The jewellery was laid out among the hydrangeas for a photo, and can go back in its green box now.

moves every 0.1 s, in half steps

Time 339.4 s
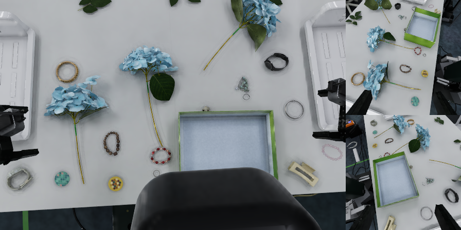C580 R581685283431572510523508597087e619658216 L426683275567572518532493405088e394657203

R502508504498502500500e498502502
R505528516494508496500e496506508
R506558528488516491500e489512517
R508584536483520487500e483518525
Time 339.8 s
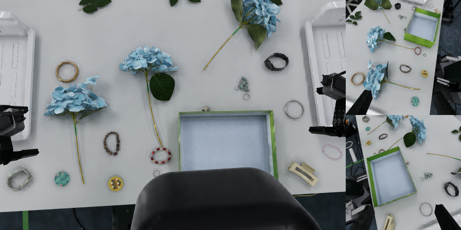C580 R583694287436576511531512594087e618659218 L426683275567572518532493405088e394657203

R510608541479524483500e476522533
R512624541477524477500e472524539
R514634535478522471500e470524542
R517636527478520465500e465522546
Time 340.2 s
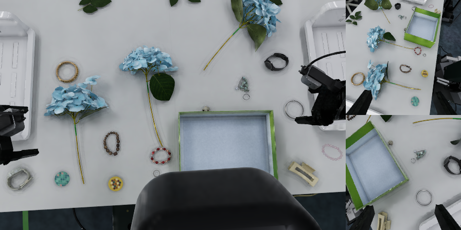C580 R587719295454588509550518585087e613663226 L426683275567572518532493405088e394657203

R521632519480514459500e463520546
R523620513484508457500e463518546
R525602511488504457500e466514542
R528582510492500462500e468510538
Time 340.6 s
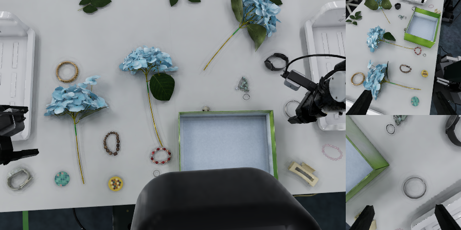C580 R594742298484599502560508580087e606667234 L426683275567572518532493405088e394657203

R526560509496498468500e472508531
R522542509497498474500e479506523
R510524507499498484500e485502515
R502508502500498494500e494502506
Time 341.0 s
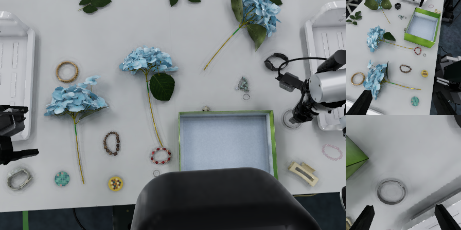C580 R598750299500600500559500580087e602668238 L426683275567572518532493405088e394657203

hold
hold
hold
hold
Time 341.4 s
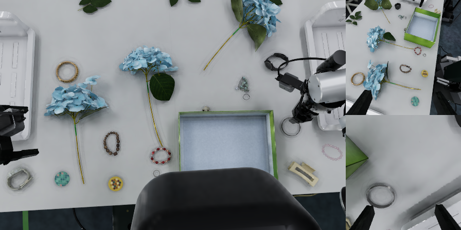C580 R598750299500600500559500581087e602668237 L426683275567572518532493405088e394657203

R496504492502504502500e503504490
R491512473507514510500e510512457
R487518451515528517500e521520417
R492512433519538521500e526518387
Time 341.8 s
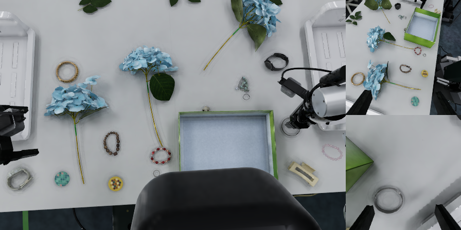C580 R596752294492599509570499571087e605670228 L426683275567572518532493405088e394657203

R498498428519538521500e525508377
R506486436515534517500e520498391
R506486456509524511500e512494427
R505494480504510502500e506496466
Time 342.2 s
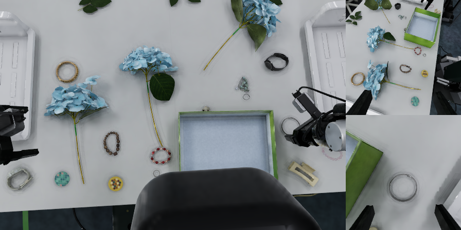C580 R596750284486597521583500556087e608671210 L426683275567572518532493405088e394657203

R500498494
hold
hold
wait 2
R496516506e498502508
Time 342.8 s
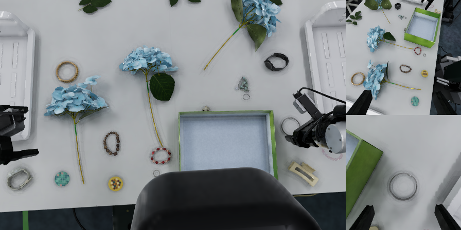C580 R596749283486597521583500555087e608670209 L426683275567572518532493405088e394657203

R487546515e489510525
R483568521e482514539
R483558517e482512535
R491528510e491506518
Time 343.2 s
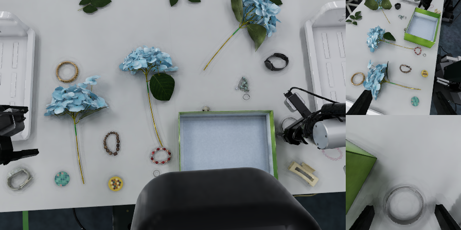C580 R593760287486597521583500555087e606672215 L426683275567572518532493405088e394657203

R498506504
hold
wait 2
R500502502
R500504502502500502500
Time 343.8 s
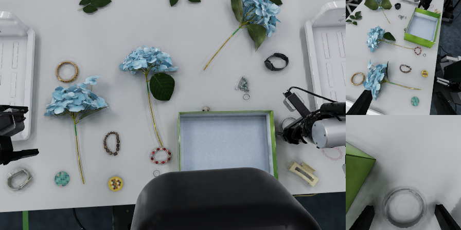C580 R593761287486597522583500556087e605673215 L426683275567572518532493405088e394657203

R498504502
R498504500
R500506500
R500504502
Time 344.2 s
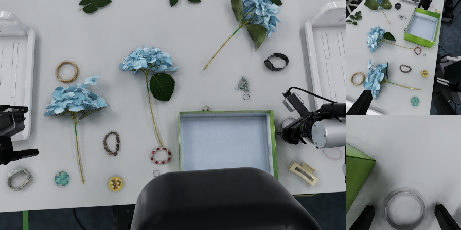C580 R593761287485596522583500555087e605673215 L426683275567572518532493405088e394657203

R500504502
R500506500
R500506498
R500500500
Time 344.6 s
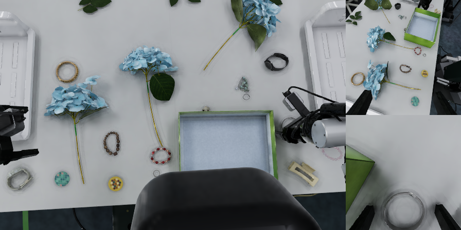C580 R593761288485596523583500556087e605673216 L426683275567572518532493405088e394657203

hold
hold
R502504500
R502504500
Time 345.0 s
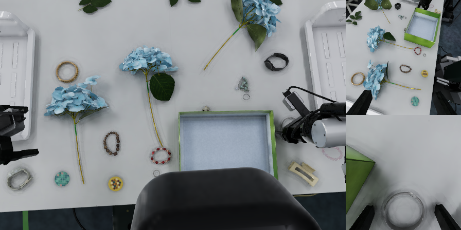C580 R593761288485596522583500555087e605673216 L426683275567572518532493405088e394657203

hold
hold
hold
R498500498500500500460
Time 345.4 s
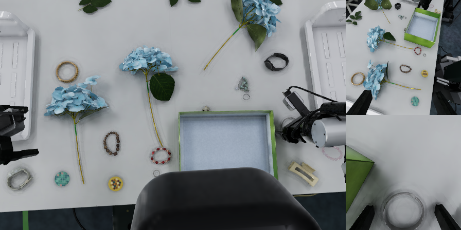C580 R593762288485596522583500555087e605673216 L426683275567572518532493405088e394657203

R500500498500500500460
R500500498500500500470
R500500500500500500486
R500500500500500500487
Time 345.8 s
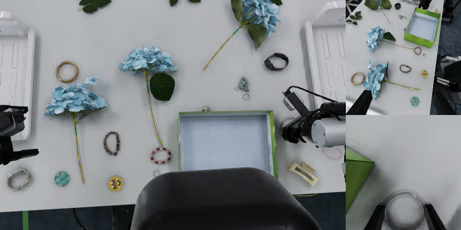C580 R593762288485596522583500555058e605672216 L426683275567572518532493405088e394657203

R500500500500500500486
R500450500
R500402500498500500490
R506376508498484494490
R508376506496470492490
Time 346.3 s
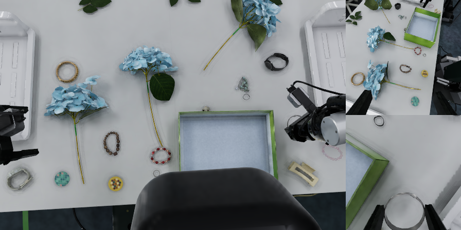C580 R592744287485597517579501561058e611668215 L426683275567572518532493405088e394657203

R466398496497464490490
R427422486497464490490
R399434476494462494490
R403432477494462492490
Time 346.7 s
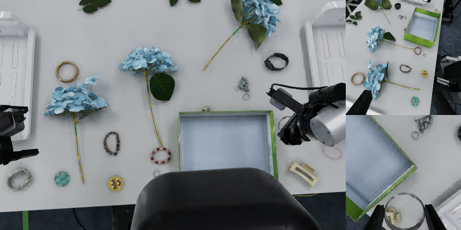C580 R580730283487599510564500577058e615663219 L426683275567572518532493405088e394657203

R401432479496462492490
R399432478496460492490
R438458491498476496490e493486552
R476484505502492500490e505482524
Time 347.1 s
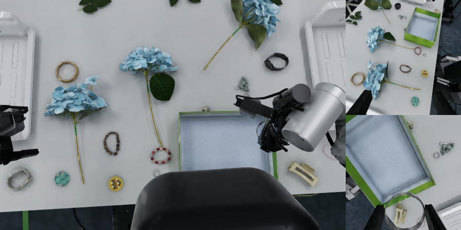C580 R563718278490599504545501589058e612663231 L426683275567572518532493405088e394657203

R504498506
hold
hold
R502498504
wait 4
R496516504500502502490e496506496
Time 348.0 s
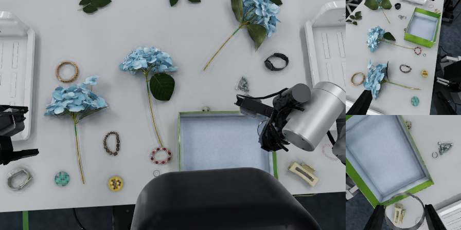C580 R563718279491600504545500590058e612662231 L426683275567572518532493405088e394657203

R487562511500504504490e482524491
R479618509498506506490e463544482
R476658493496504504490e449556475
R477668477496498498490e443556473
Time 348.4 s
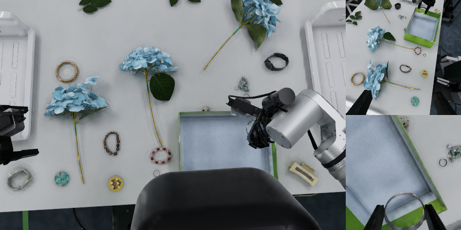C580 R560742282489599506547500588058e605670228 L426683275567572518532493405088e394657203

R480648463496494496490e449546475
R484596465498494496490e465530482
R491540479e484512491
R494508492
